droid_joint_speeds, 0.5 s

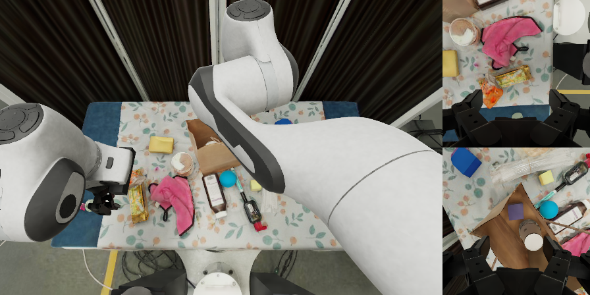R joints 11 5 10 -111 -1 116 83, 542 -47 295, 0 -1 -100, -96 29 0, 68. L joints -1 -41 0 -155 0 113 45, 325 247 298, -2 0 -100, -100 0 2, 85. Camera 198 -21 880, 39 3 -92, 4 -100 -1

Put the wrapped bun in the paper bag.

[-0.05, -0.07, -0.09, 0.04, -0.06, -0.29, 0.38, 0.20, 0.00, 0.00, 0.00, 0.00, 0.00, 0.00, 0.00, 0.00]
